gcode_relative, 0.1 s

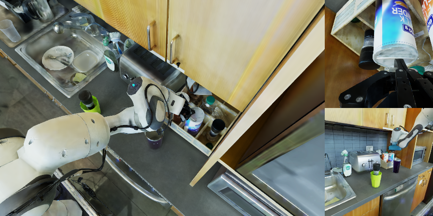R 678 -157 336, 50 -43 -75, 65 76 0, 1. Camera 276 -331 1181, 35 30 -89, 66 -75 1

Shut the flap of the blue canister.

G91 G1 X0.1 Y0.1 Z-2.1 A0.0 B0.0 C0.0 S0.0
